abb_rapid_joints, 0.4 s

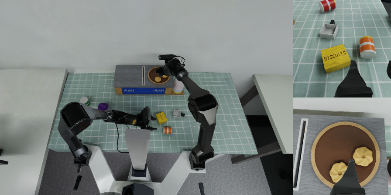R joints 23 113 -97 -13 49 22, 486 -142 163, 50 3 -86, 8 -100 2, 53. L joints -49 101 -37 56 -35 -29, 171 -73 79, 7 -83 -56, -100 -6 -3, 52. Camera -162 -24 914, 52 0 -85, 3 -100 2
T_ROB_R: MoveAbsJ [23.0,113.2,-97.4,-12.6,49.2,21.9], vmax, fine, tool0;
T_ROB_R: g_MoveTo 53.1;
T_ROB_L: MoveAbsJ [-48.7,100.9,-36.8,55.9,-35.2,-28.8], vmax, fine, tool0;
T_ROB_L: g_MoveTo 52.3;

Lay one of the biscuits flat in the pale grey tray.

T_ROB_R: MoveAbsJ [23.2,113.8,-98.6,-12.2,50.5,22.6], vmax, fine, tool0;
T_ROB_R: g_MoveTo 53.4;
T_ROB_L: MoveAbsJ [-40.2,92.1,-29.7,56.9,-37.4,-26.2], vmax, fine, tool0;
T_ROB_L: g_MoveTo 52.4;
